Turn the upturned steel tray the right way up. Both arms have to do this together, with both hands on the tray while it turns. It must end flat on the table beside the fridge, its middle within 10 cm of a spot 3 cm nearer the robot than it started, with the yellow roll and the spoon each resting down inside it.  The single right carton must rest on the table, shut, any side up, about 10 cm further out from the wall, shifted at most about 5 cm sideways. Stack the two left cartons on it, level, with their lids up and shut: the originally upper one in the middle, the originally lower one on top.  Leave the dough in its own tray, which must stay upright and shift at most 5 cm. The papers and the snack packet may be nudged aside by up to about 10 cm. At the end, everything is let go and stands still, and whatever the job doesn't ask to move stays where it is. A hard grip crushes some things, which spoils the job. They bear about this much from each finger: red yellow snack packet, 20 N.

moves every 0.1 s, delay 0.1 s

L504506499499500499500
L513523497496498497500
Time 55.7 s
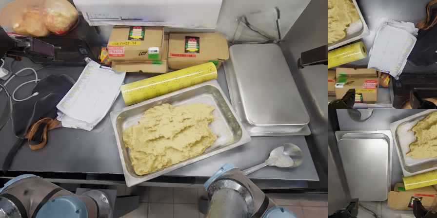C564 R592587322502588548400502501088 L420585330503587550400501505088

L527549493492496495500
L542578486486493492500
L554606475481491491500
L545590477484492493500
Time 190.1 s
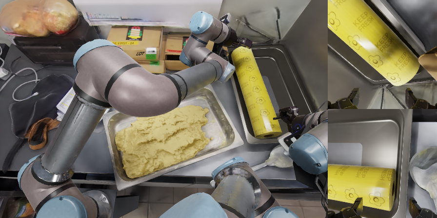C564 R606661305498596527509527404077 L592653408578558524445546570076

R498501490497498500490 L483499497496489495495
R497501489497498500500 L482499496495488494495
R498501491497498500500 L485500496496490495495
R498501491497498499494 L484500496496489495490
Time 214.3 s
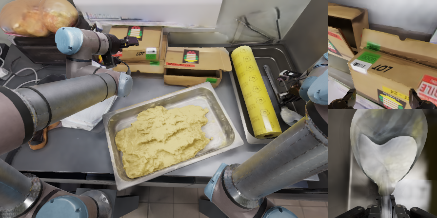C564 R638688346500600500400500492016 L460643400540567563411543511086

R500508500 L485502513501503502500
R500505500 L485502513501503503500
R500503499 L483503514501503503500
R499502499 L482503515501504503500
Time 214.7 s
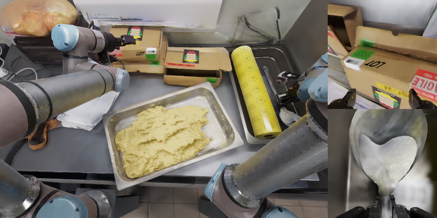C564 R638690346500600500400500492016 L457644403540567562410541514086

L486502512500503503500
R500500500500500500517 L485502513500503503500
R500500500500500500517 L485502513500503503500
R500500500500500500517 L488502511500502502500
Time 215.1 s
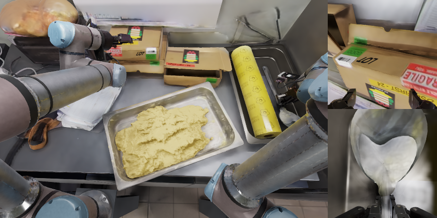C564 R638691346500600500400500492016 L453644406540568561409539516086

R500494500500500500524 L487502512501503502500
R500489500500500500519 L486503512501503502500
R500484500500500500507 L484503514501503503500
R501479501500500500507 L482503515501504503500
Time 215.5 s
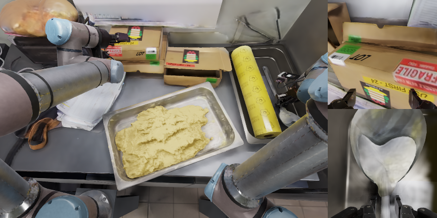C564 R637690346500600500400500492036 L450645409540569561409537519086

R501477501 L481503516501504503500
R501476501 L481503516501504503500
R501481501 L485502513500503503500
R500480501 L485502513500503503500
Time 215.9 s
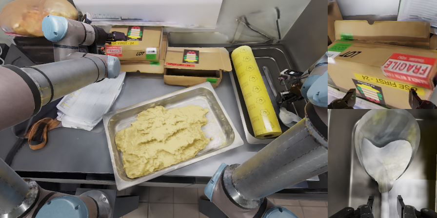C564 R637685346499600500400499492040 L446646412541569560409535522086

R500480500 L484503513500503503500
R500478500 L483503514501503503500
R500476500 L482503515501504503500
R501475501 L481503516501504503500
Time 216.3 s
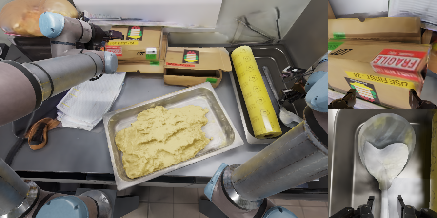C564 R637681346499600500400499492040 L442646415540570559408532524086

R501474501 L481503516501504504500
R501479501 L485502513501503503500
R501479501 L489502509
R500479500 L493501506
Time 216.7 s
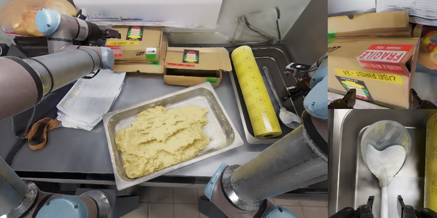C564 R637675346499600500400499492040 L438647419540571558408529528086

R500477500 L496500503
R500475500 L498500502
R500474501
R501474501
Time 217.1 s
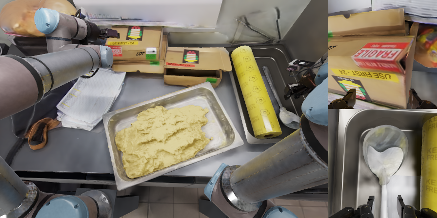C564 R637671346499600500400499492040 L437647420540571558408528528086

R501480501
R501481501500500499540
R500482500500500499540
R500482500500500499540
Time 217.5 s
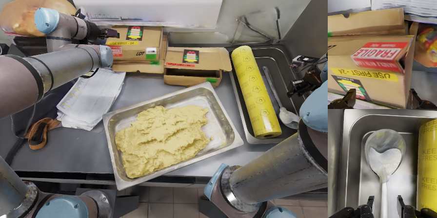C564 R638666346500600500400499492040 L436647420540571558408528528086

R500482500500500500540
R500483500500500500535
R500484501501500500520
R500486501501500500507
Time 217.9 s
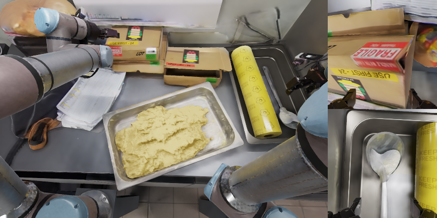C564 R638662346500600499400500492080 L436647420540571558408528528086

R500487501501500500508
R501488500
R501489500
R501490500
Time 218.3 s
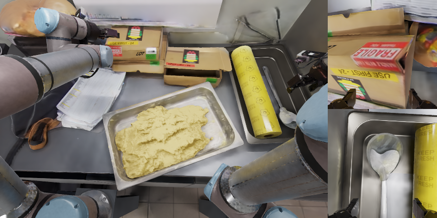C564 R637659346500600500400500492087 L436647420540571558408529528086

R501490500
R501491500
R500492500
R500492500
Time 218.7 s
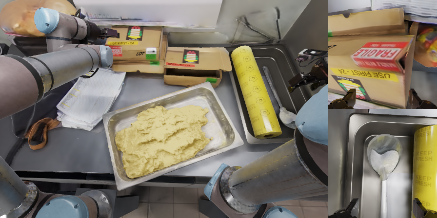C564 R637657346500600500400500492087 L436647420540571558408529528086

R500493500
R500493501
R501494501
R501494501
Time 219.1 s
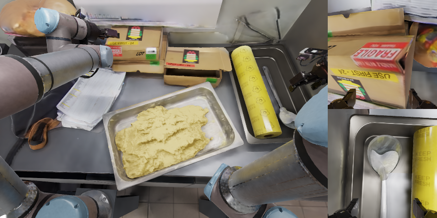C564 R637656346500600500400500492087 L436647420540571558408529528086

R500494501
R500494500
R500494500
R500493500
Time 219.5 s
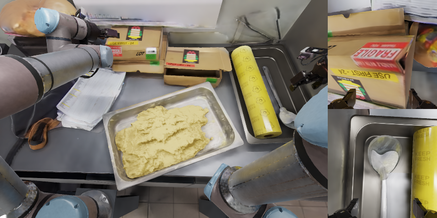C564 R638655346500600500400500492087 L436647420540571558408529528086

R500493500
R500494500
R500495501
R501496501
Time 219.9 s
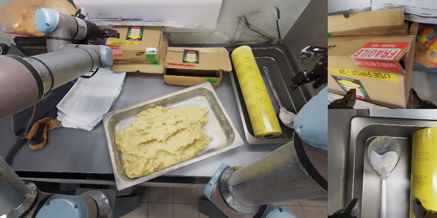C564 R637654346500600500400500492087 L436647420540571558408529528086

R501497501
R500498500
R500498500
hold
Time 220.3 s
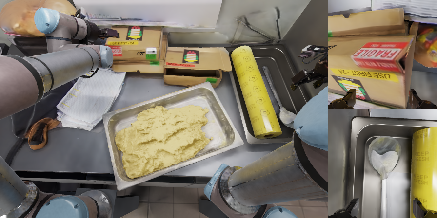C564 R638653346500600500400500492087 L436647420540571558408529528086

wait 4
R500501501
R498501506500497499500
R494501513501492499500
R490502522503486498500
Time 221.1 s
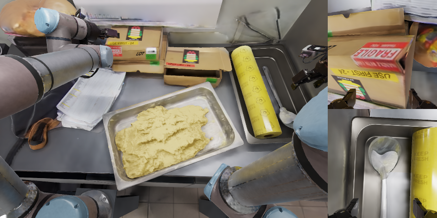C564 R637653347500600500400500492087 L436647420540571558408529528086

R484502532504480497500
R478502541506474497500
R472502550507468496500
R465501558508462495500
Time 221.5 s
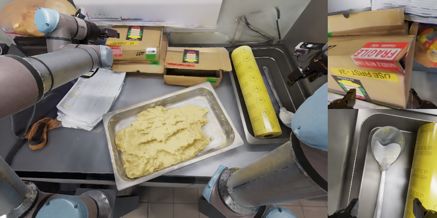C564 R634653353502600504403502477087 L436647420540571558408529528086

R457501565510457494500
R449501570510452493500
R440500575511448491500
R431500577512445490500
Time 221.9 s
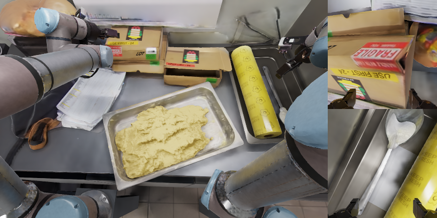C564 R625653368504599512416510446087 L436647420540571558408529528086

R422499579513442489500
R413499579514440488500
R404498578514438486500
R395498575515437485500
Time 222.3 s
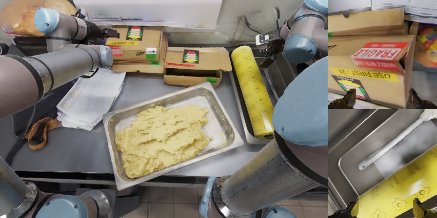C564 R610653385504597523446521419087 L436647420540571558408529528086

R388497571516436484500
R411498552512451487500
R407497548513451486500
R401497544514450486500
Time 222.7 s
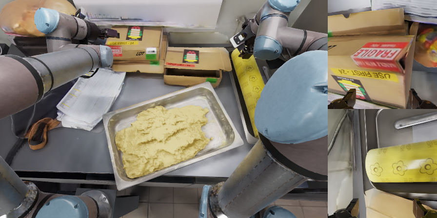C564 R583652404499593537501537407087 L436647420540571558408529528086

R389496543516446484500
R378495540518443482500
R403496529514456486500
R400496524515456485500
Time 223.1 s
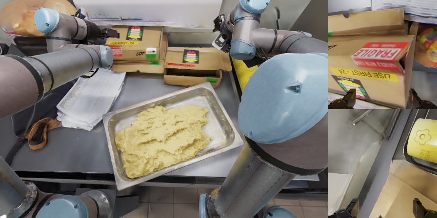C564 R558651414493588547544545422087 L436647420540571558408529528086

R398496520515457485500
R389496516517454484500
R384495512519453483500
R384495507519454483500
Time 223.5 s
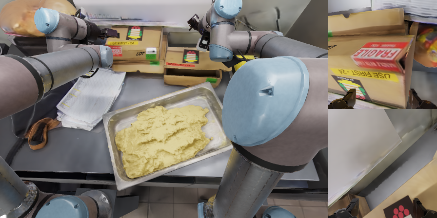C564 R534650419485583554573546450087 L436647420540571558408529528086

R388495502519456484500
R396496498518460485500
R405496495517464487500
R417497493515469488500
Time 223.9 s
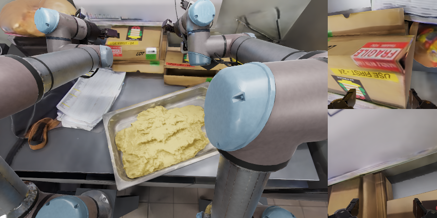C564 R510649421476577558590541483087 L436647420540571558408529528086

R430497492513474490500
R444498492511480492500
R460499494508485494500
R474500496505491497500
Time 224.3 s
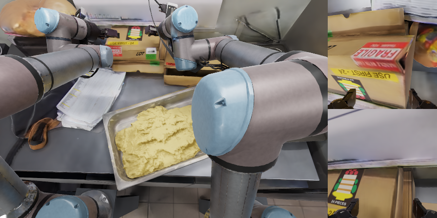C564 R489648419467572561594532513087 L436647420540571558408529528086

R485500497503495498500
R492501499501497499500
R496501499
R497501500
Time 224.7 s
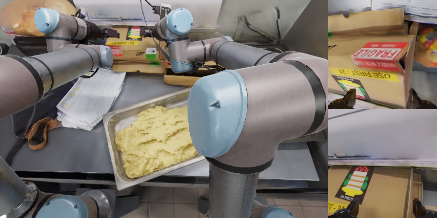C564 R485647418465571561594529519087 L436647420540571558408529528086

R498501499
R498502499
R499501499
hold
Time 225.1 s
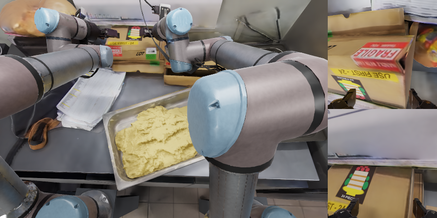C564 R484647418465571561594529520087 L436647420540571558408529528086

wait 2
R501504504 L500504504
R501507507501501500500 L501507507500501500500
R501507507 L501507508
R501508509 L501510509
R501508510 L501510510
